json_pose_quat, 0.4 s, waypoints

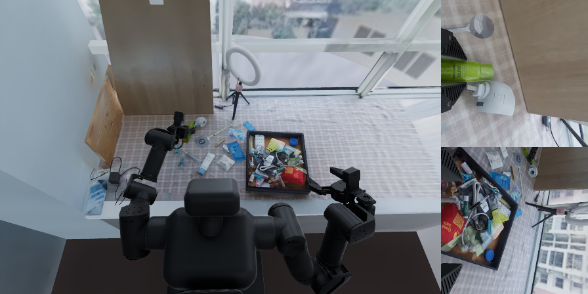R 268 -448 273, 75 31 -58, 38 -93 0, 108. L 675 141 21, 63 -23 -74, -34 -94 0, 31. Camera -135 -24 1211, 50 -1 -87, -2 -100 0
{"right": {"position": [0.268, -0.448, 0.273], "rotation": [0.089, -0.873, -0.169, -0.449], "gripper": 0.108}, "left": {"position": [0.675, 0.141, 0.021], "rotation": [0.061, 0.919, -0.161, 0.353], "gripper": 0.031}}

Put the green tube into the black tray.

{"right": {"gripper": 0.107}, "left": {"position": [0.674, 0.140, 0.019], "rotation": [0.062, 0.919, -0.162, 0.354], "gripper": 0.000}}
